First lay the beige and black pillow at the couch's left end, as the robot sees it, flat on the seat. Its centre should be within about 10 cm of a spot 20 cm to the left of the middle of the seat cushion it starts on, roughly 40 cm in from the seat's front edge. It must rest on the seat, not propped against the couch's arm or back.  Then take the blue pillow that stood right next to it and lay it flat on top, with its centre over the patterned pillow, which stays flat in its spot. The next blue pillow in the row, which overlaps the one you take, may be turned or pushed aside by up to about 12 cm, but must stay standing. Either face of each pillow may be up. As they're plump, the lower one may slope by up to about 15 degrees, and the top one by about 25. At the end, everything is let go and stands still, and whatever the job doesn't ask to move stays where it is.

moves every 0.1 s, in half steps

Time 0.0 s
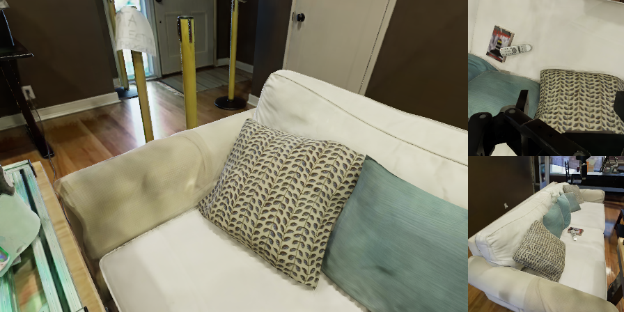C534 R515506357508595471420524555089e404432320

R509520522502500499500
R519538542504502496500
R527556563506502495500
R522552556505502497500
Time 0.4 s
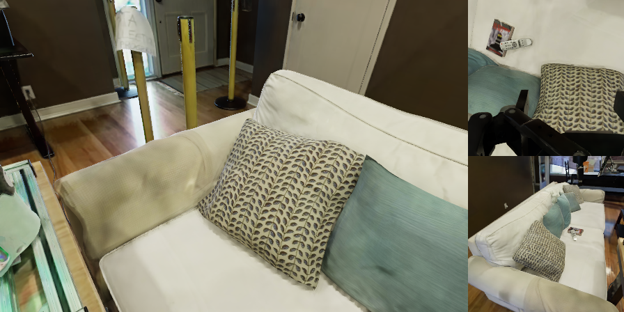C534 R518511362511596472420525555089e406432322

R520554562507504496500
R522554565510504497500
R525558572511506495500
R518546558510504497500
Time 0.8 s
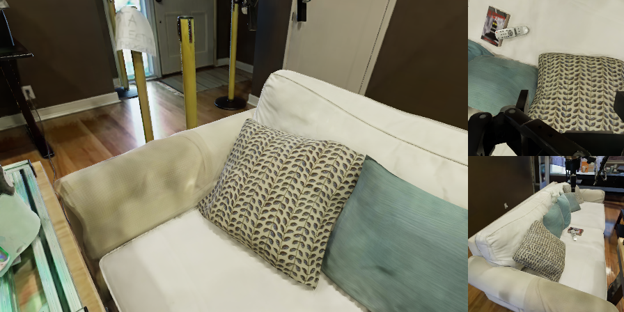C534 R521519370513596475421525556089e411433326

R520550562508504498500
R523552564510506497500
R528556573509506496500
R531560579511506495500
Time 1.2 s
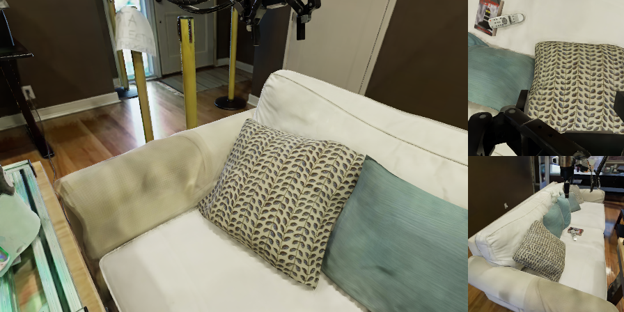C534 R524527378515596478422525557089e416434330

R532562582511506495500
R535562583512506496500
R528544564508506498500
R531544565508504498500
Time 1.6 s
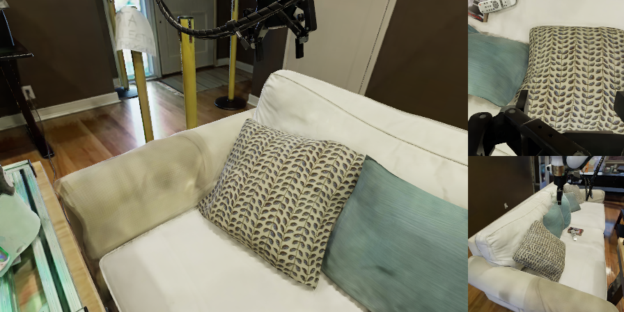C534 R528537388517597481423525558089e422436335

R532544569507504496500
R537552578509506496500
R530542563508506498500
R531546565508506498500
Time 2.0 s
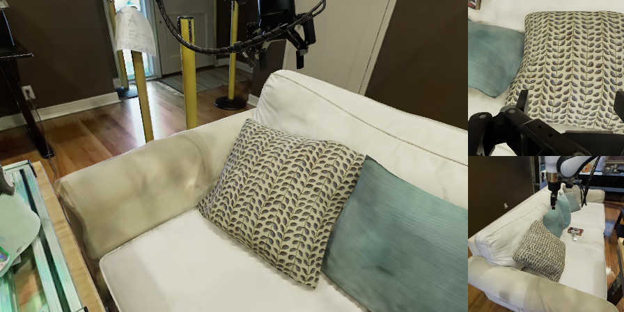C534 R531544396519597484424525560089e428439340

R533548571509506496500
R537554578509506496500
R530544563507504496500
R531548567507504496500
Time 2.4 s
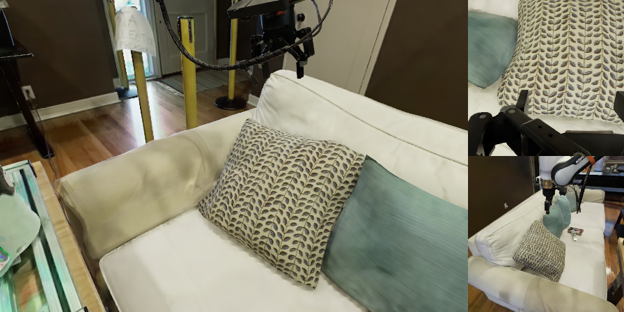C534 R535552405521597487425524561089e433443345

R535550570509504496500
R539554577509506496500
R531544563507504496500
R533548566507504496500
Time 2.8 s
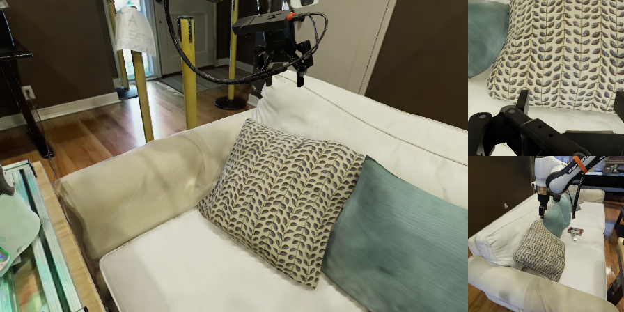C534 R538559413523597490426524562089e438447351

R537550569507504496500
R540556576509506496500
R534546563507506496500
R535550565506506495500
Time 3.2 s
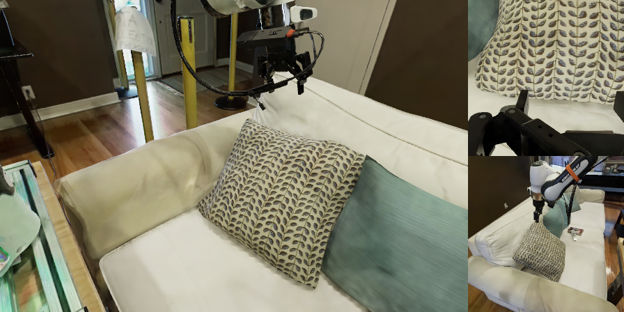C534 R542567421525597493427523564089e443453356

R538552571506504495500
R541556578508504494500
R536546563506504495500
R539550563506504495500
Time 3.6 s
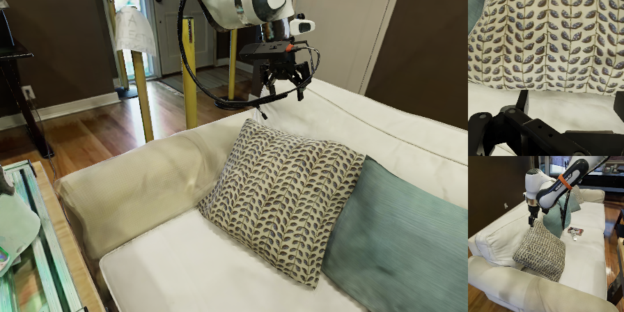C534 R545574430527596496428523565089e448460361

R542554566506504495500
R546556569506504495500
R548564574506504495500
R551568575506504495500
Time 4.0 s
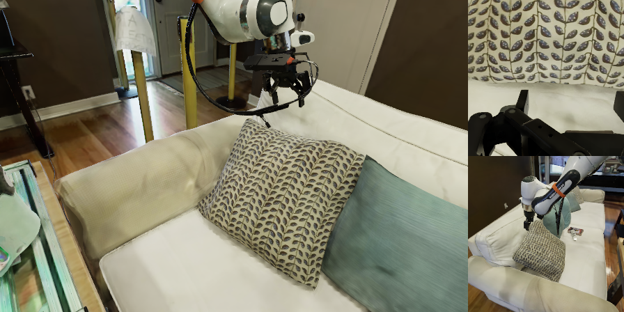C534 R549582437528596498428522566089e452468366

R549566571506504495500
R543552559506504495500
R542546548504504496500
R539538538504504496500
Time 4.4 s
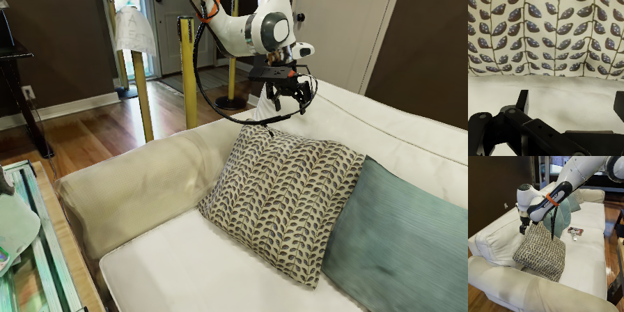C534 R553590444530596500429522567089e455478370

R537532533
R534528528
R530524523
R528520520
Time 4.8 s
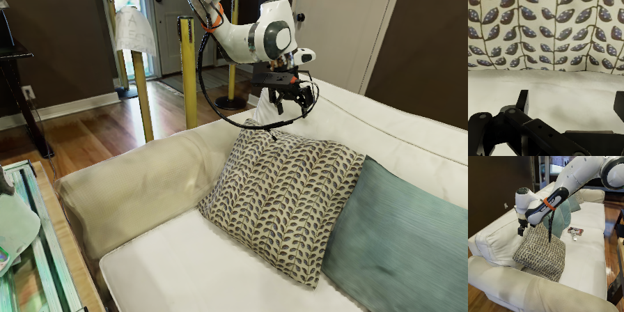C534 R556595447531595501429523567089e458485372

R524518517
R522518513
R521518512
R520514508
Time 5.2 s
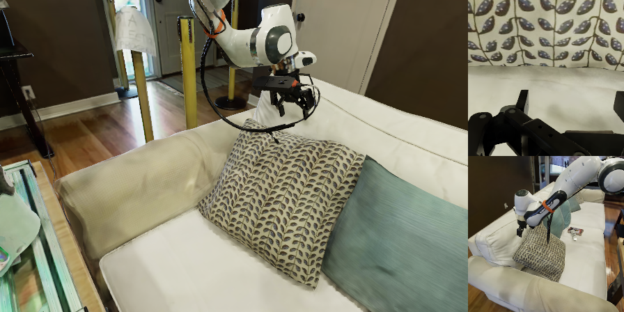C534 R558597449532595501429523567089e459488373

R516510505
R513506504
R510502502
R507500501
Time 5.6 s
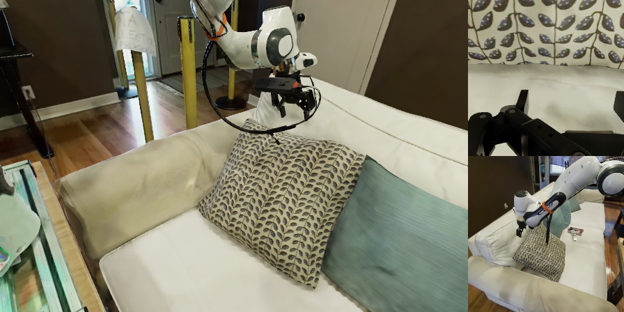C534 R559598449532595501430523567089e459490374

R507500501
R504502500
R505502502
R504502500
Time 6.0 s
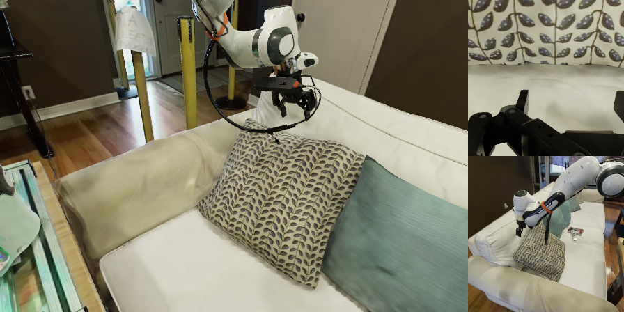C534 R560598449531595501430522568089e459491374

hold
hold
hold
hold
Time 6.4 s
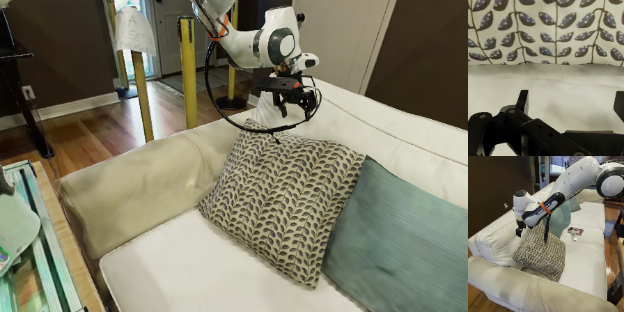C534 R560598450531595501431522569089e460493374

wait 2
R504528503501498502500
R509558504502496504500
R512566505
R519580506
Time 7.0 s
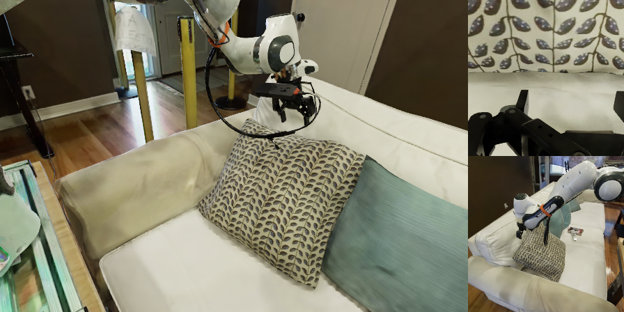C534 R560605449530595500430522568089e460497374

R523584511505496502500
R526578512505496502500
R526570512504496500500
R514548502
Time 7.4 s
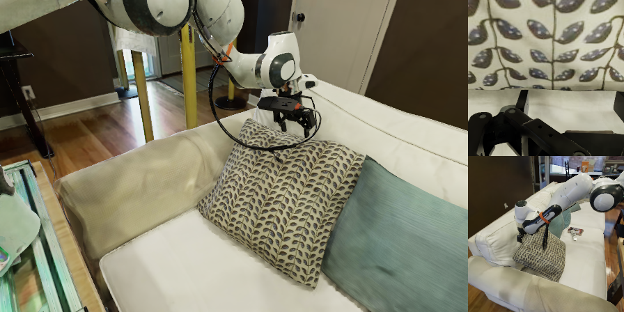C534 R563615449529596501429521567089e462507375

R499536494503500501500
R485516488501502502500
R473506482496502502500
R462504474495504503500
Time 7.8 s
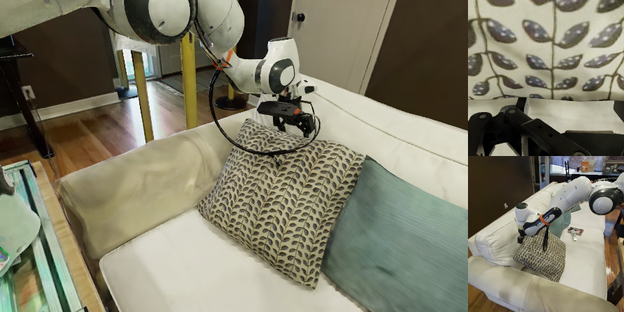C534 R562618449529596501429521567089e462510375

R453502468493506504500
R446498464493506504500
R445494463493506504500
R441498463491506504500
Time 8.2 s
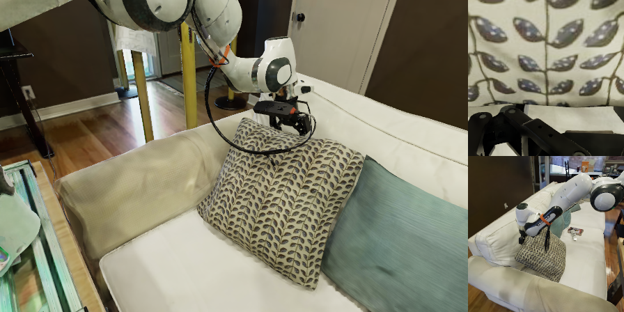C534 R558618447527596498430521568089e461505376

R438502462491506504500
R436506461491506504500
R432508458490506507500
R431510456490508507500
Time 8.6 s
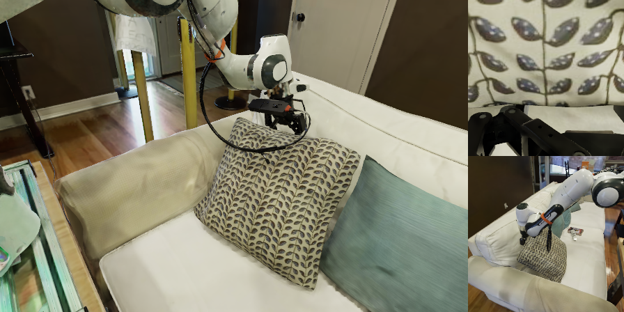C534 R554617446525597496429522567089e460500376

R430510455490510507500
R430510450490510507500
R428510446490510507500
R430508441490510507500
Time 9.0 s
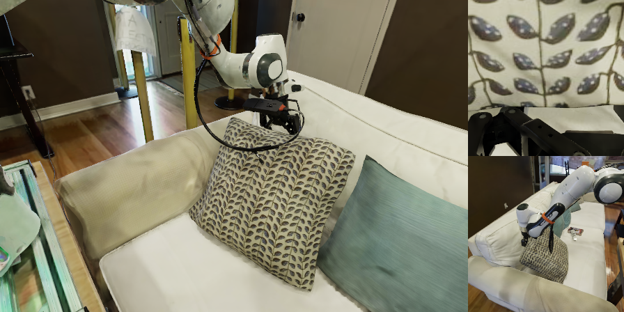C534 R549617444523597493430522568089e458497377

R433508438492510506500
R435504434493510504500
R432506431493510504500
R427510429493510504500
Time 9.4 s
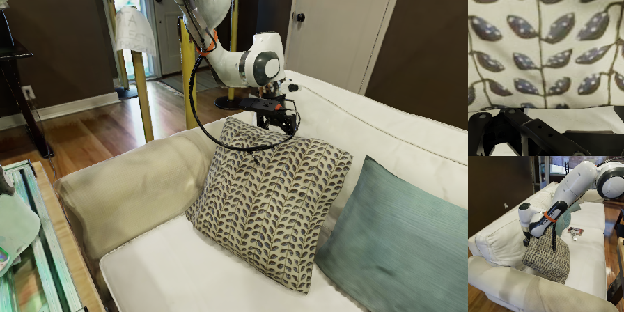C534 R545616440522597492431522569089e457491376

R422514429494510505500
R419516429494510505500
R421514428494510505500
R420514426492510506500
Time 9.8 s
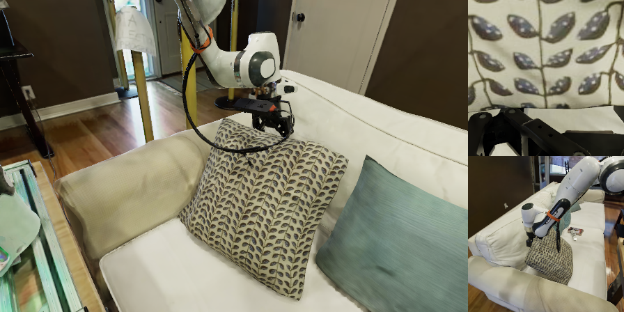C534 R541616435521597490432521570089e455486375

R421512428494510505500
R420510417493512504500
R418508407495514503500
R415506393495516503500
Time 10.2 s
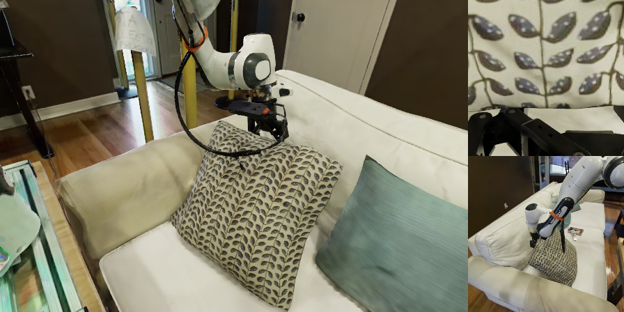C534 R536616429520597489434522572089e454481374

R410502384495516503500
R407502377495518503500
R404502376496518502500
R403498383497516504500
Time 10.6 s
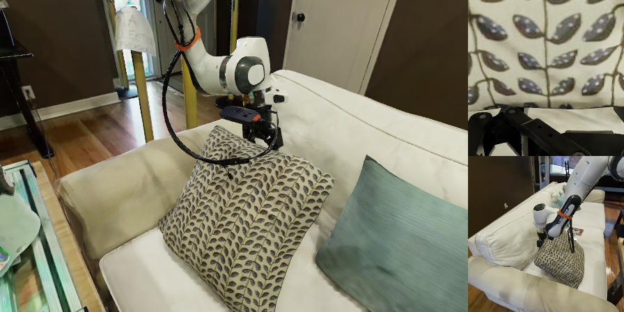C534 R530617416519597486439522576089e451474372

R405496396499512503500
R408496410499510503500
R418498429497508504500
R418504436497506504500
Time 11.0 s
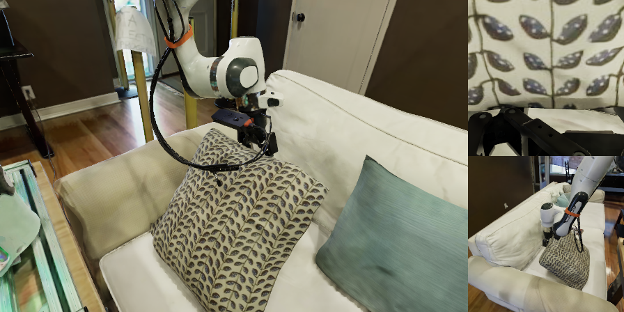C534 R526615409518597486441522578089e450469369

R421506441497504504500
R422510443497504504500
R422512443496504504500
R421514441496504504500
